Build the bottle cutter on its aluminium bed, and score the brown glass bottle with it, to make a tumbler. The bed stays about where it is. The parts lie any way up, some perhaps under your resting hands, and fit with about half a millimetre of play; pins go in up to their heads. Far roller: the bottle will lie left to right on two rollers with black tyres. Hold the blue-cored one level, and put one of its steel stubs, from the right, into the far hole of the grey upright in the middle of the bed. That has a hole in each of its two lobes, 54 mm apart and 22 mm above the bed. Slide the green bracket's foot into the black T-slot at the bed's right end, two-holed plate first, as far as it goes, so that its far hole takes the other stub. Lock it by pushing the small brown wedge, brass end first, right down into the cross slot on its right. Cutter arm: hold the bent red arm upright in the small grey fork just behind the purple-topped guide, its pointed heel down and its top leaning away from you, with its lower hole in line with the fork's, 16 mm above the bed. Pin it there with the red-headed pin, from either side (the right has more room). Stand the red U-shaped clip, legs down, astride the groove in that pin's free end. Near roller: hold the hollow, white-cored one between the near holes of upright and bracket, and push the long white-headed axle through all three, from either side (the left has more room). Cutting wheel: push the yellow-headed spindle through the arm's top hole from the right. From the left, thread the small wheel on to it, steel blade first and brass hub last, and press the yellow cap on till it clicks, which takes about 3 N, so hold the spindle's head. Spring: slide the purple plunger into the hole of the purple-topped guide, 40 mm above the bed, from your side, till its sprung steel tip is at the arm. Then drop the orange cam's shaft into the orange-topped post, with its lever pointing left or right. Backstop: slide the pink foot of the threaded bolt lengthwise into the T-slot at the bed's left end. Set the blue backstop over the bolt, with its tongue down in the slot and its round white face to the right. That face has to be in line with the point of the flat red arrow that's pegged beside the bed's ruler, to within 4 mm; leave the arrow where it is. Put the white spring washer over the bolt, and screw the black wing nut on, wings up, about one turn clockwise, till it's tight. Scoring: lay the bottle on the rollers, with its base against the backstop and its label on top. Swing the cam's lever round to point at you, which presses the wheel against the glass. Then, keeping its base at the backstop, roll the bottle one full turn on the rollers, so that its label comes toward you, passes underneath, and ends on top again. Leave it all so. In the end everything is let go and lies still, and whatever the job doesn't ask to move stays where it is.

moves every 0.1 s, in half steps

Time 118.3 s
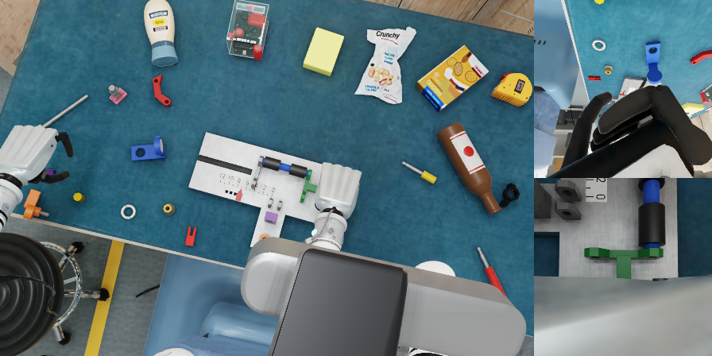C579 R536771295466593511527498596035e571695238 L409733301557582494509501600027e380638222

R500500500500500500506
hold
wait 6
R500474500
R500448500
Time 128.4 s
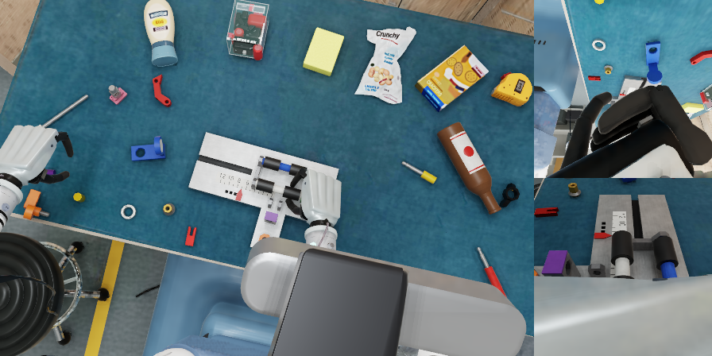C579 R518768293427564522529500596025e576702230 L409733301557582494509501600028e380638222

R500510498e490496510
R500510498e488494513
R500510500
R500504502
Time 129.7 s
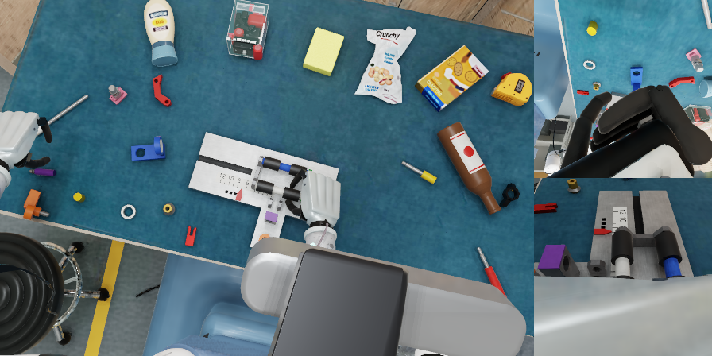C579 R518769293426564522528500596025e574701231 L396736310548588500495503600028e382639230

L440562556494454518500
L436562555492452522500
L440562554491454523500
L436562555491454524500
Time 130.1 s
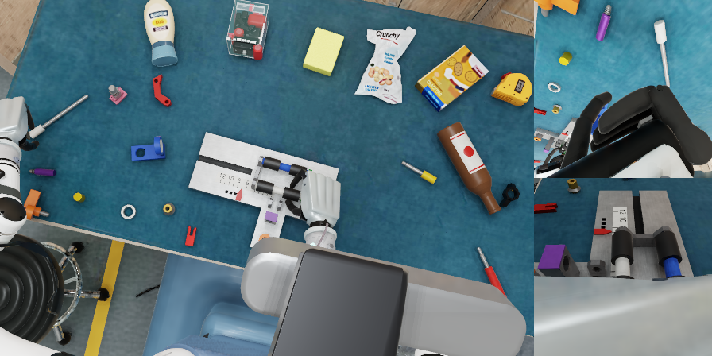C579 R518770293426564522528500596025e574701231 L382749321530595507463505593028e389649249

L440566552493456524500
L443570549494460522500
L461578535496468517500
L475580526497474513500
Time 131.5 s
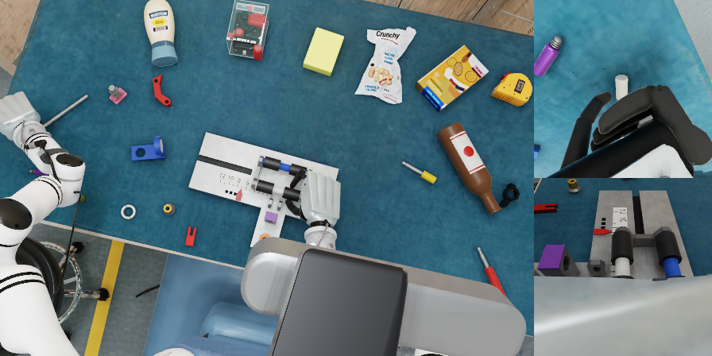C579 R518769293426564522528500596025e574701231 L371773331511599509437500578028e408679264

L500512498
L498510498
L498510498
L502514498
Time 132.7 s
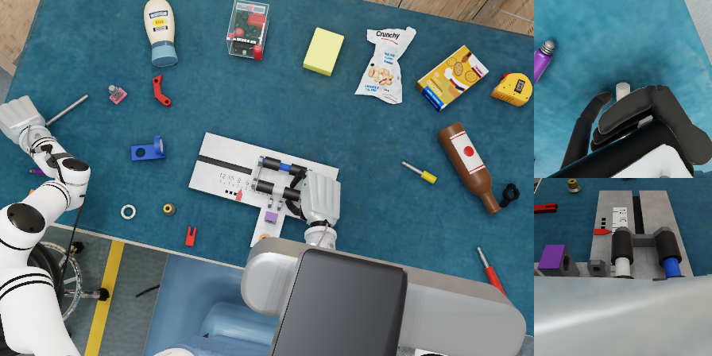C579 R518769293426564522528500596025e574701231 L371778331511599510437499578028e410684263

hold
L498504500
L500506500
L502506500
L502504500
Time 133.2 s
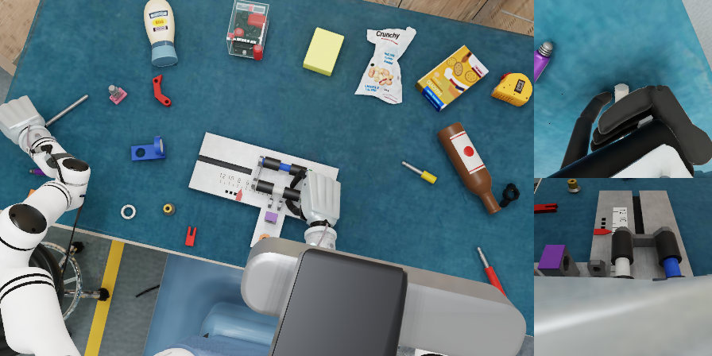C579 R518769293426564522528500596025e574701231 L370778331510599510437499577028e411685263

hold
L500500500
hold
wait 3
L500500500500500500470
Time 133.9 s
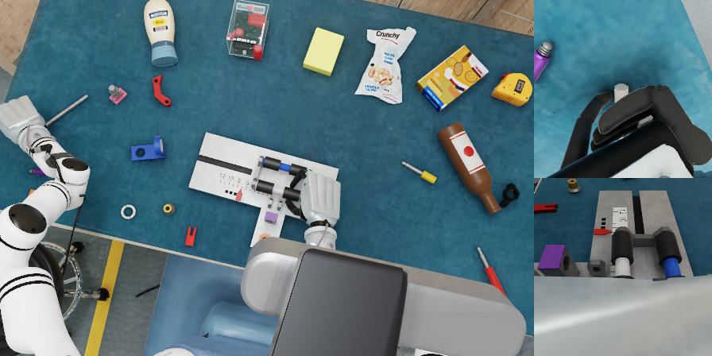C579 R518769293426564522528500596025e574701231 L370778331511599510437499578021e411684263

L500500500500500500470
L500500500500500500490
L500500500500500500489
L500500500500500500489
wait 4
L502470500
L502442500
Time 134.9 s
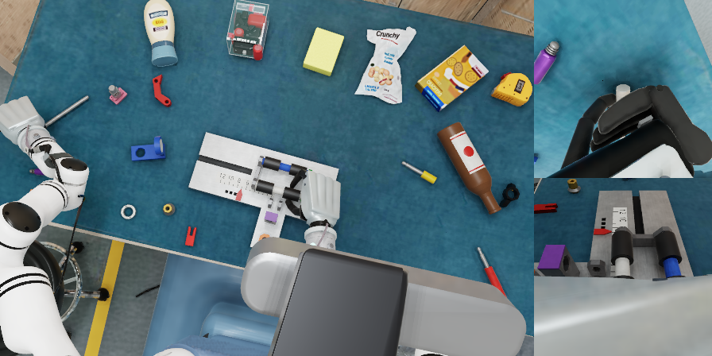C579 R518769293426564522528500596025e574701231 L371775330511599509437500578015e409680264

L511404502502508502490
L524390499502516500490
L542414495502518500490
L555446490502518500490
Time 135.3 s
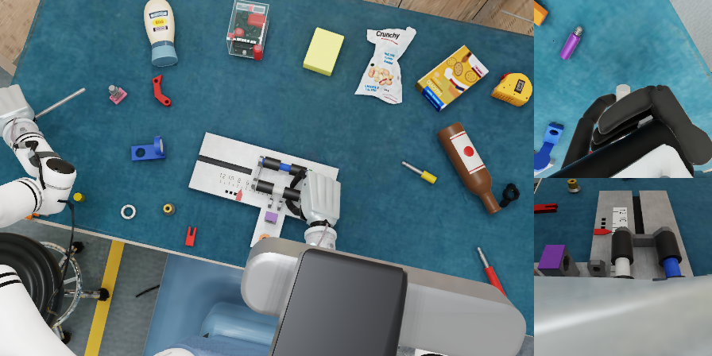C579 R518769293426564522528500596025e574701231 L376758329512599509445499583015e402662264

L571466487500520498490
L544474495500512500490
L544484497502512502490
L561492489502518500490
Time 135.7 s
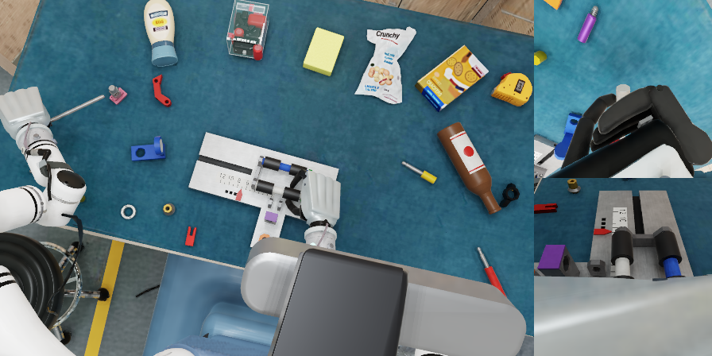C579 R518769293426564522528500596025e574701231 L387754326513599507454499589015e402657264

L577496486500522498490
L549494491500514500490
L550496493502516500490
L561496489502520500490
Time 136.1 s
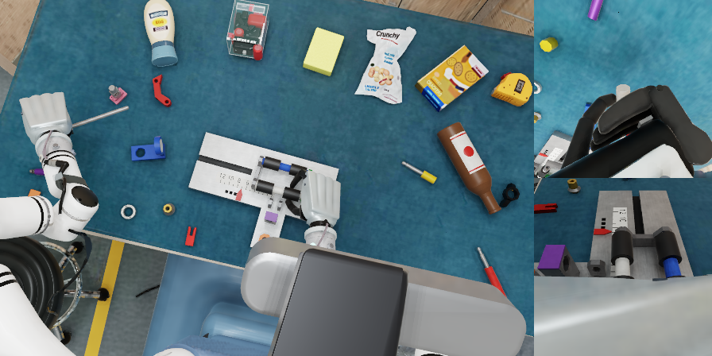C579 R518769293426564522528500596025e574701231 L399753324514599506465500594015e403657264

L574500484500524500490
L551500491502516500490
L551500491502516500490
L561498487500520500490
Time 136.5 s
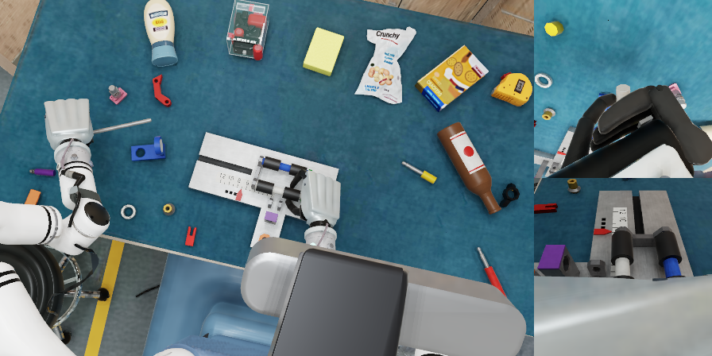C579 R518769293426564522528500596025e574701231 L410753321515599504477499597015e404658265

L578500483500526498490
L553498491502518500490
L551500489500516500490
L563500487500520500490
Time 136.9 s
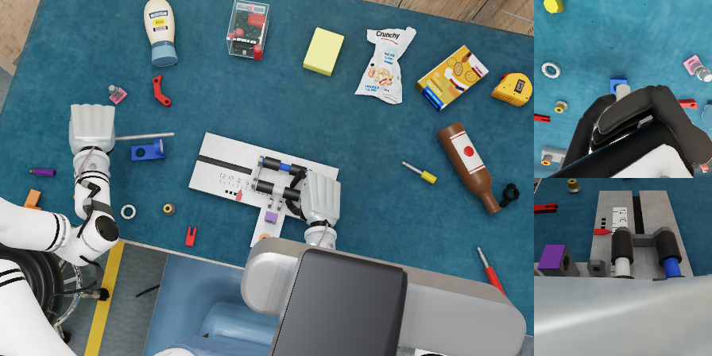C579 R518769293426564522528500596025e574701231 L422753318516599502491500600015e406659267

L579500485500524498490
L553498491502516498490
L551498491502514498490
L563500487500518500490
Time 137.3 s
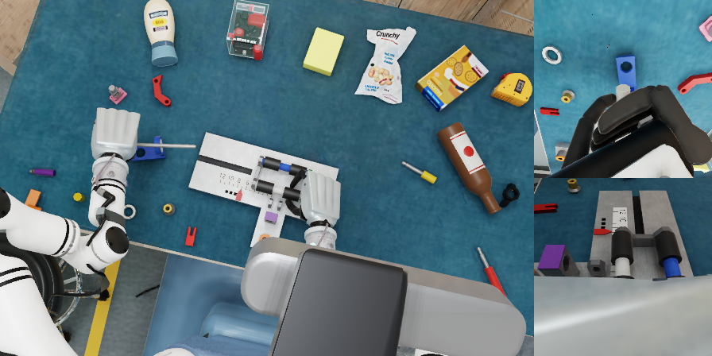C579 R518769293426564522528500596025e574701231 L433753316517599500503500600015e409661268

L578502483500522500490
L553500489502514500490
L551506489502514498490
L561512487500516500490
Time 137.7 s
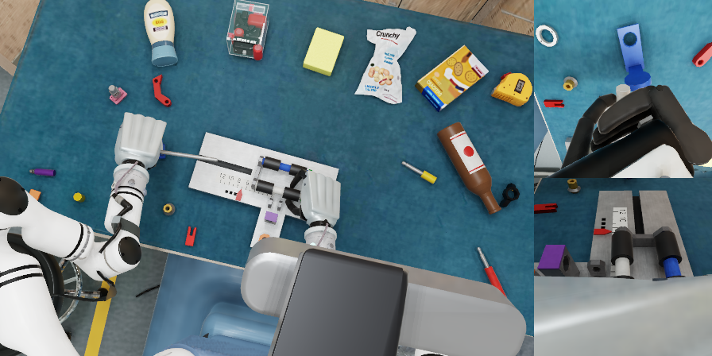C579 R518769293426564522528500596025e574701231 L445754313517599498515500599015e413664270

L576516484500518498490
L551510491502512498490
L532528497502510500490
L522544499502508500490
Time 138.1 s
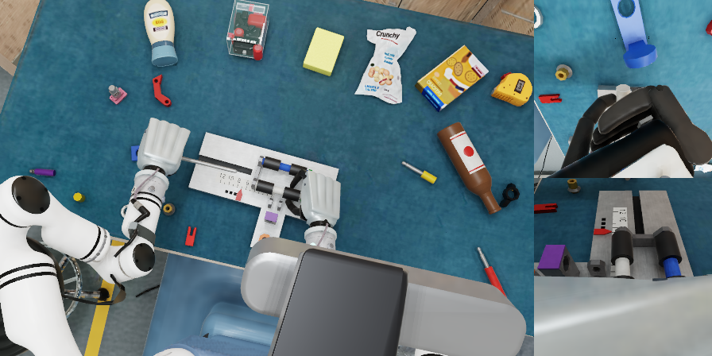C579 R518769293426564522528500596025e574701231 L454759311517598497523499597015e418669271

L523550493500510500490
L517538494500508500490
L512530497
L508526498
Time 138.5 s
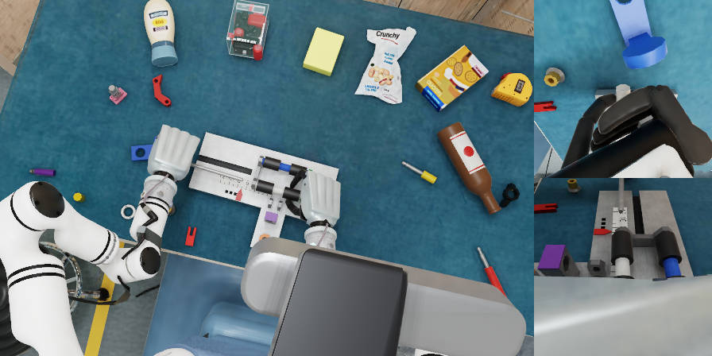C579 R518769293426564522528500596025e574701231 L457767310517598496527499596015e420676271

L506522499
L506518499
L506516501
L504514499
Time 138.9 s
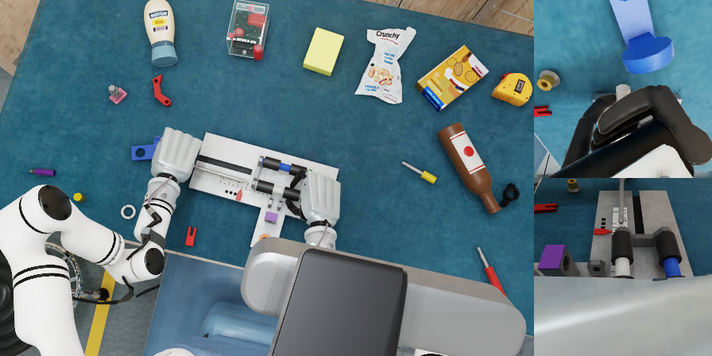C579 R518769293426564522528500596025e574701231 L458770310517598496527499596015e421679270

L508506498
L514502497
L514500499
L508498500
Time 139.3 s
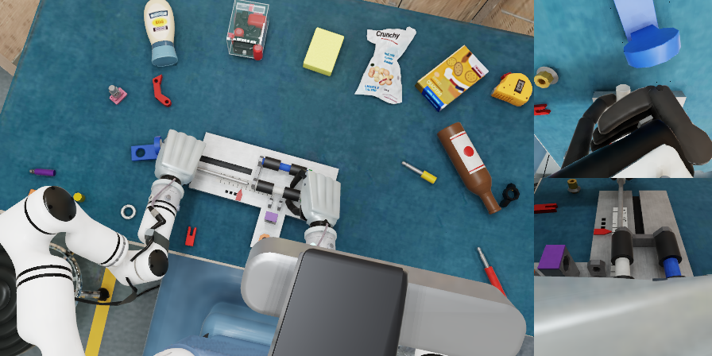C579 R518769293426564522528500596025e574701231 L460771309517598496527499596015e422680270

L502498502
hold
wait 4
R500500502500502500490 L500498502500498500490
R500500502500504500490 L501496504500494500490
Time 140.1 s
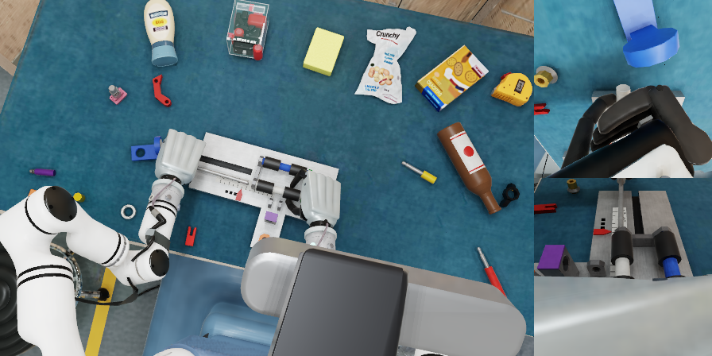C579 R518769293427564522529500596025e574701231 L460771309517598496526499597015e423680270

L500498502
hold
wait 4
L502500500
L504500499
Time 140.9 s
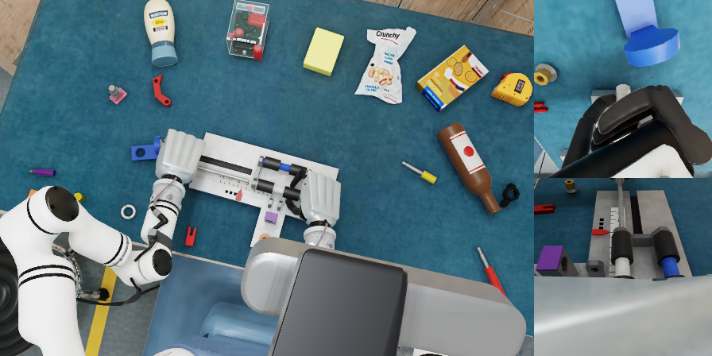C579 R518769293427564523530500595025e574702231 L460771309517598496525499597015e423680270

L504500499
L506498499
L508498498
L510500498
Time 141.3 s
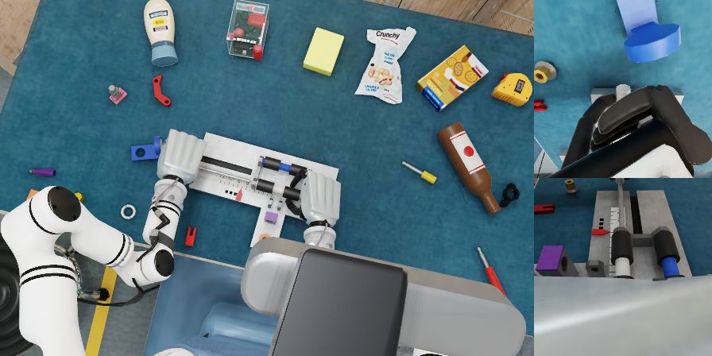C579 R518769293427564523530500595025e574702231 L461770309517598497525499597015e424681270

L512500497
L512500497
L514498497
L516500497
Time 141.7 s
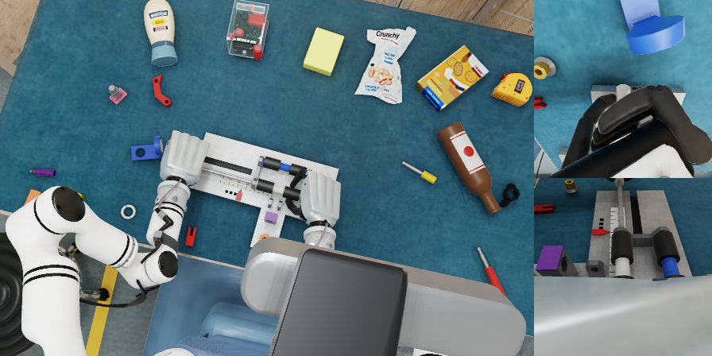C579 R518769293427564523530500595025e574702231 L462771309516599497524499597015e425682270

L500500500500500500490
hold
hold
hold
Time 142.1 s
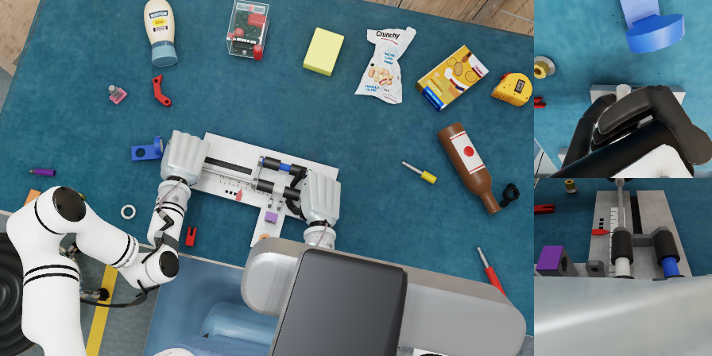C579 R518769293427564523530500595025e574702231 L462770309517599497524499597015e425682270

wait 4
L500500500500502498490
hold
hold
hold
